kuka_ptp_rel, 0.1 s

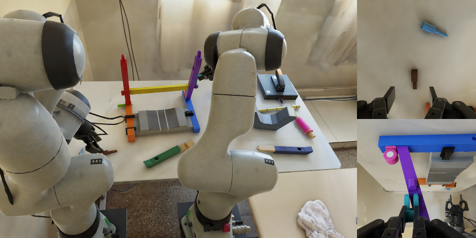R joints -8 42 -25 -88 62 78 37, 597 -270 184, -5 87 -48, -100 -6 -1, 14. L joints 12 -8 -10 -167 -59 151 -47, 319 183 70, 9 -37 -93, 97 24 0, 58. Camera -317 -1 922, 66 -13 -74, -12 -99 7

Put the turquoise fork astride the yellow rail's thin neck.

R: PTP_REL {A1 -0.08, A2 -0.01, A3 0.05, A4 0.01, A5 -0.08, A6 0.01, A7 -0.01}
R: GRIP(0.2)
L: GRIP(58.0)
